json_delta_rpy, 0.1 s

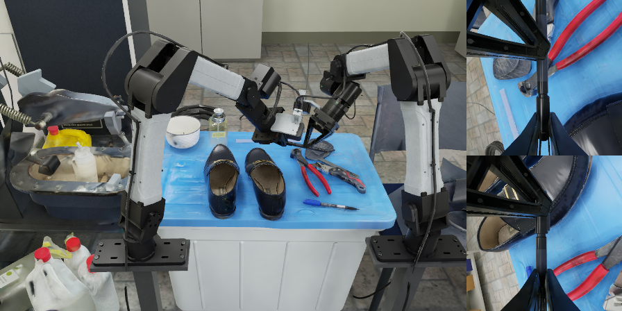R 292 -102 109, -32 60 -73, 71 -36 -61, 9. L 310 -38 105, 25 -57 -78, -78 36 -51, 10. Camera -613 120 702, 82 -2 -57, -2 -100 0

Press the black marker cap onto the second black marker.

{"right": {"position": {"x": 1.1, "y": 0.5, "z": -0.1}, "rotation": {"roll": 0.2, "pitch": -0.4, "yaw": 0.2}, "grip": 0.00}, "left": {"position": {"x": -3.2, "y": -0.5, "z": -1.1}, "rotation": {"roll": 0.0, "pitch": 0.5, "yaw": -0.3}, "grip": 0.32}}
